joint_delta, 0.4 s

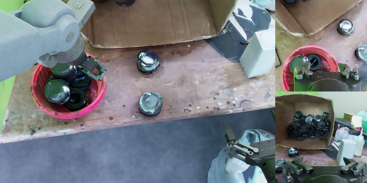R joints -98 81 34 127 9 -14 -5, 421 -219 151, 95 12 -28, 13 -99 0, 103. L joints -51 -64 110 -84 -124 40 -7, 581 127 119, 21 -12 -97, -59 -81 -3, 74. Camera 117 51 967, 42 -4 -90, -9 -100 0

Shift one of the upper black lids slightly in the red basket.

L483504536498232413315499
